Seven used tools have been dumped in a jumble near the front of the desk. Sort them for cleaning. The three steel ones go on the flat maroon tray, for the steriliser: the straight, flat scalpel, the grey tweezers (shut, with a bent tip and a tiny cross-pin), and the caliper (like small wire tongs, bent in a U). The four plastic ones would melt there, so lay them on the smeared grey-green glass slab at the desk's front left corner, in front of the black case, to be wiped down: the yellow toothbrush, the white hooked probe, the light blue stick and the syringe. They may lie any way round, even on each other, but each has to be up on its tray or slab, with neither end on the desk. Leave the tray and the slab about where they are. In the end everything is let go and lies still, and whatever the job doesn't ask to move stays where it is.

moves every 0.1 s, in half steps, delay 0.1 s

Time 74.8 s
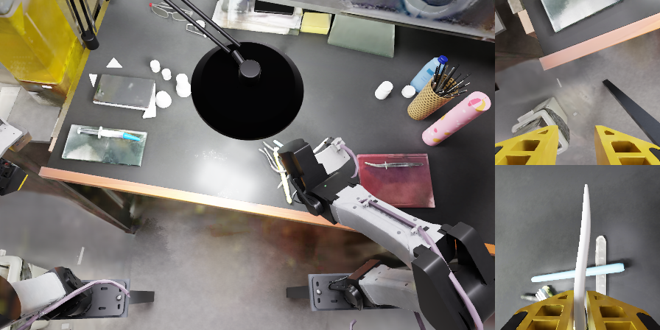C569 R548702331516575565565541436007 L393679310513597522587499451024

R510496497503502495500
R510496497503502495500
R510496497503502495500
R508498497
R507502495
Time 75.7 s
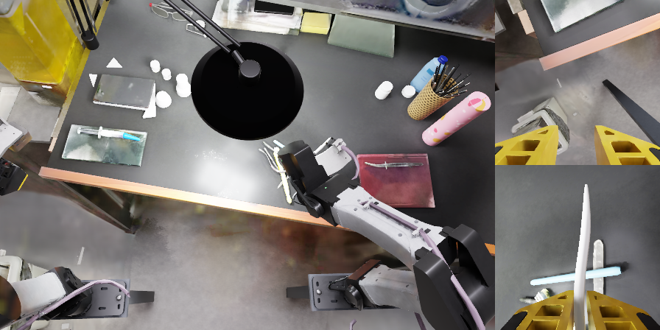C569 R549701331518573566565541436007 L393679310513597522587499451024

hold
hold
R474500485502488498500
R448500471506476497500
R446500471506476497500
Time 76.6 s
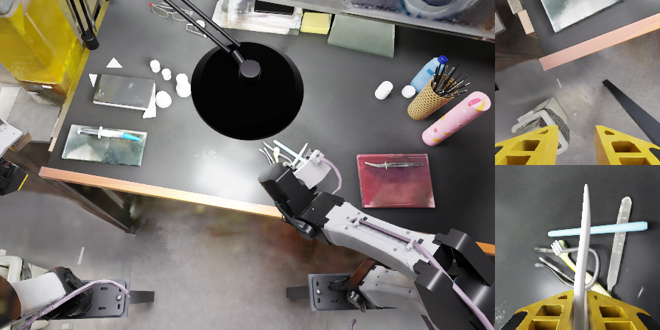C569 R534702322504570571580541456007 L393679310513597522587499451024

R451496483511466490500
R436498479511458488500
R432500479510454486500
R425502480510454483500
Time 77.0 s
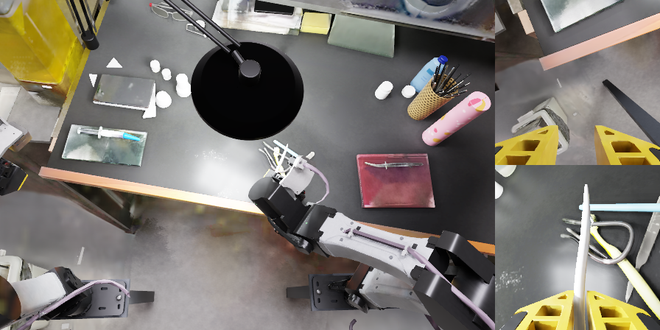C569 R524700319490564576588542476007 L393679310513597522587499451024

R423510480507452479500
R419516485507452475500
R414508492509452477500
R405502499511450478500
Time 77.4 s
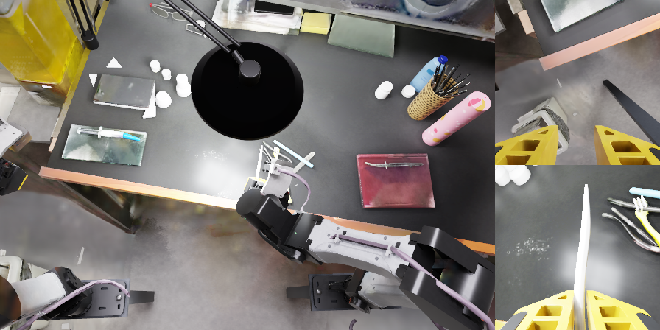C569 R514703316480562576595531499007 L393679310513597522587499451024

R396494504511450480500
R394494509513450480500
R394496509513448478500
R394498511513448478500
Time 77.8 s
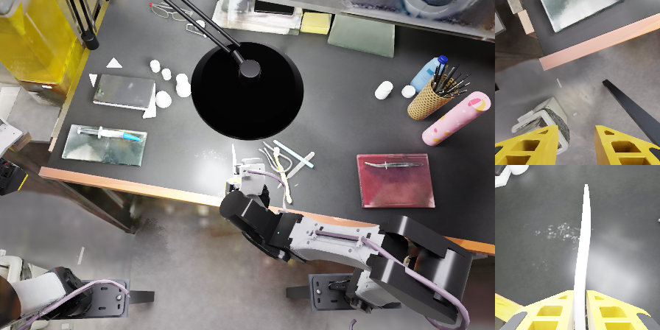C569 R502703317471560575595521521007 L393679310513597522587499451024

R395496513515448478500
R393496515515448478500
R393498517515448476500
R392498519517448475500
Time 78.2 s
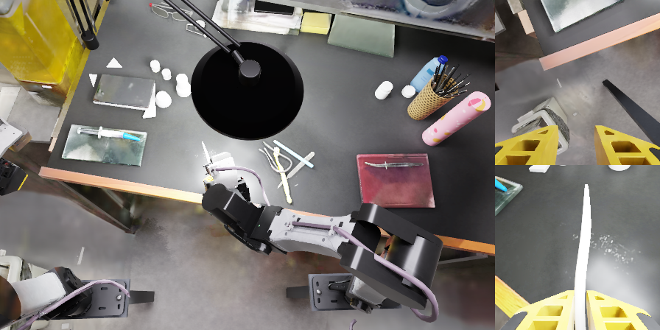C569 R487703319461559571589504546007 L393679310513597522587499451024

R394498521517448477500
R394498525517448477500
R395498527517450477500
R397500528517448477500
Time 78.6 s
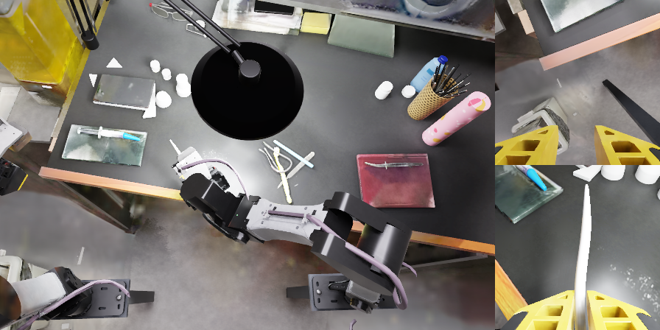C569 R474703322453558567577490563007 L393679310513597522587499451024

R403504530515450476500
R406508533515448476500
R405506540513448478500
R405506540513448480500
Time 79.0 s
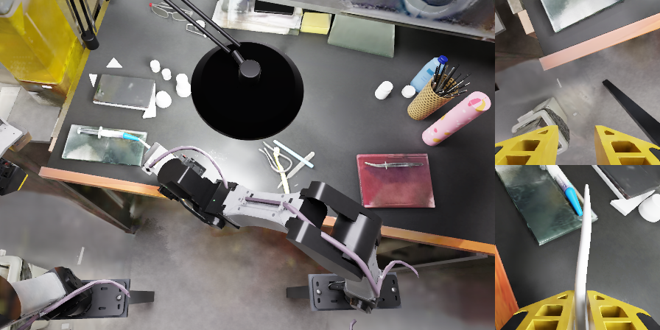C569 R459703328446560560556472578007 L393679310513597522587499451024

R403506540513448480500
R405506540512446482500
R405506540510444483500
R431506530507458491500
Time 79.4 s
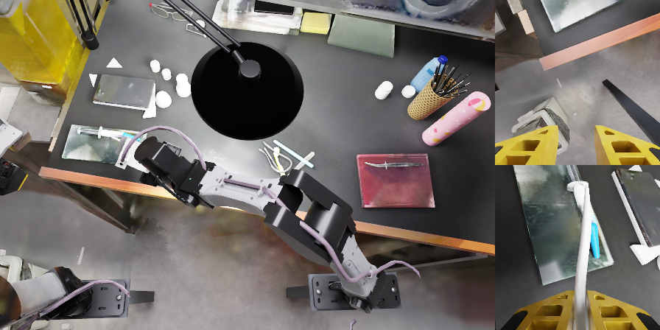C569 R445703334441564550532461587007 L393679310513597522587499451024

R431508528505458491500
R427514528503456490500
R435514527503464494500
R449526523500472498500
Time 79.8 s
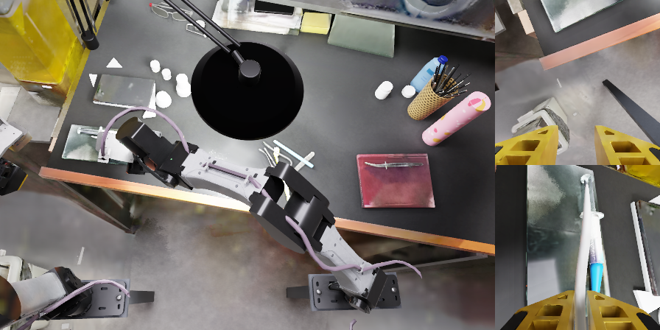C569 R436704338438566542513456589007 L393679310513597522587499451024

R458536518498478498500
R458540518496482499500
R466542517494484499500
R472534516494488501500
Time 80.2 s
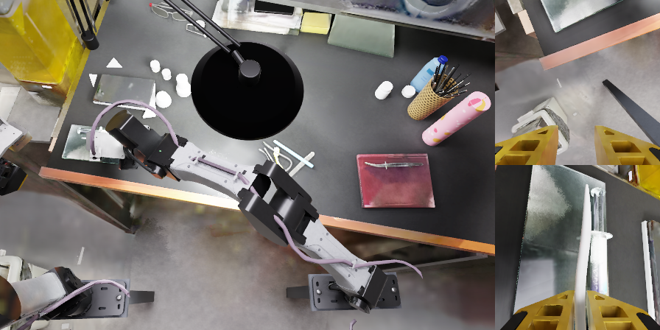C569 R430708340438569537504455589007 L393679310513597522587499451024

R482528513494490503500
R487526510494492503500
R491526509492494503500
R493530507492496503500
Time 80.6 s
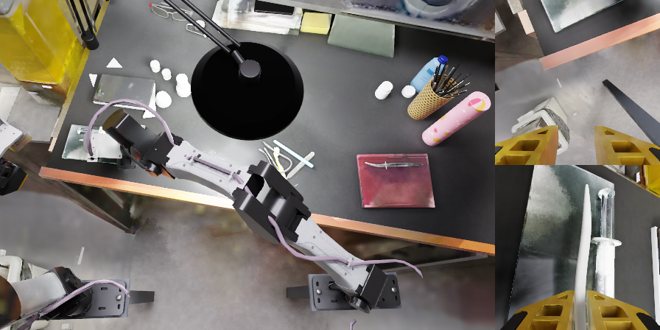C569 R429710341437569536501454589007 L393679310513597522587499451024

R495530507492496503500
R495530507492496503500
R495528507492496503500
R495528507492496503500
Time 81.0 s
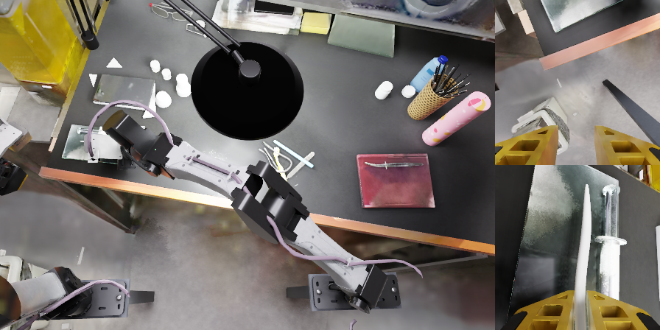C569 R429712341438570536501455589007 L393679310513597522587499451024

R495524509492496503500
R493522509493496505500
R493518509493496505500
R493518507493496505500
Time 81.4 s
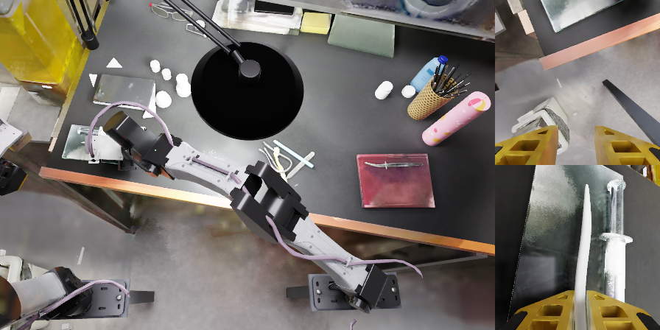C569 R429713341438570536500455589007 L393679310513597522587499451024

R493516509493496505514
R493516509493496505508
R497516506492498503500
R498510502
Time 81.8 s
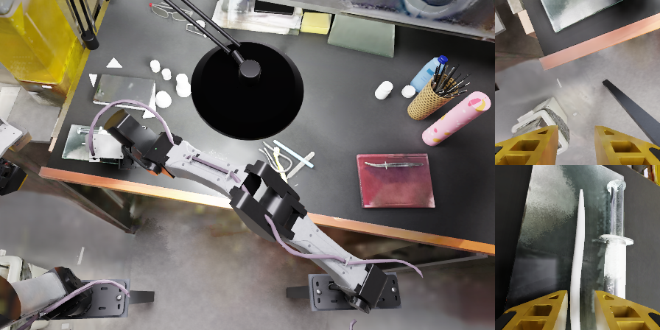C569 R428714342437570534500457590015 L393679310513597522587499451024

R499508496
R501506496
R501506496
R501506496
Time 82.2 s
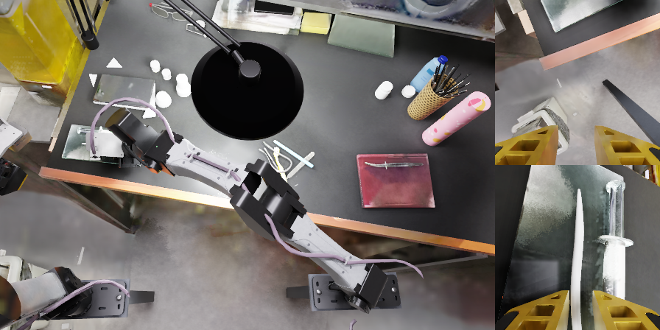C569 R428714342436569533500457590015 L393679310513597522587499451024

R501506496
R502506498
R502506498
R502506498
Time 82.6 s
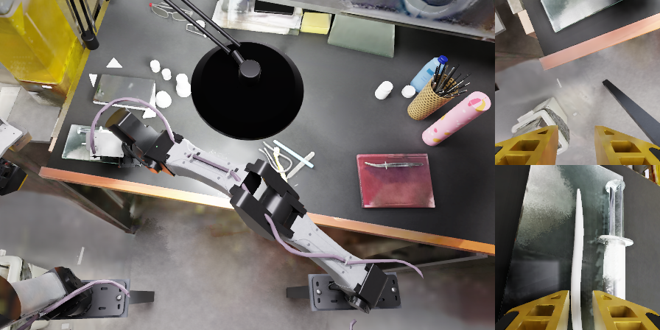C569 R428714342436569533501458591015 L393679310513597522587499451024

R502506498
R502506498
R502506498
R502506498
R502506498
R502506498
R502506498
R502506498
R500488498502500502500
R500468498505500503500
R502446498505500505500
R502422500505500507500
R509398495507500509511
R515374492508500513511
R533374479508504517505
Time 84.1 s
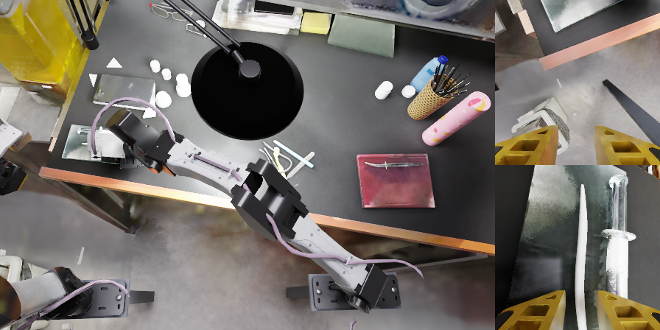C569 R430713341438571531500460591025 L393679310513597522587499451024

R548378469507508519500
R546390471507510519500
R553404472506512517500
R561418473506514517500
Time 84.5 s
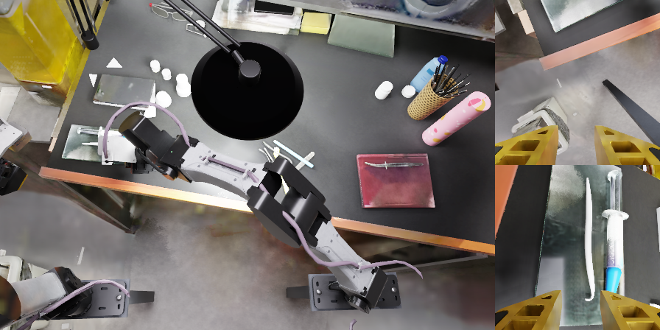C569 R439707335436570532503461592025 L393679310513597522587499451024

R561426473506514515500
R561424477507516519500
R566422479509516521500
R564426481509516521500
